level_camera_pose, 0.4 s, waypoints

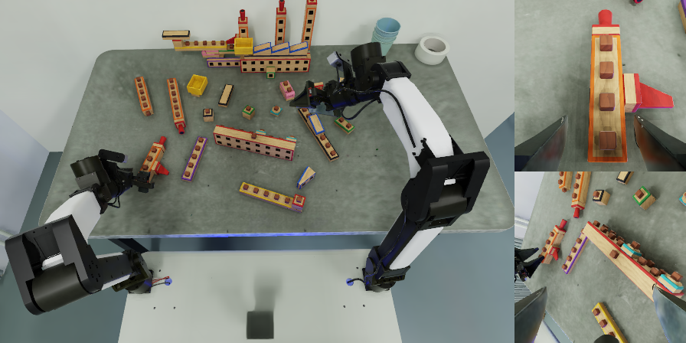R 108 597 511, -76 61 21, 64 68 35, 83. L -360 777 422, 16 71 69, 97 2 -24, 54. Camera 823, -1 88 48, 100 1 0
R527649378424561521564568535083 L410694355516571569597502476054

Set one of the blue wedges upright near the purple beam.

R529657371435574518573553543083 L410682352517572567597500475054
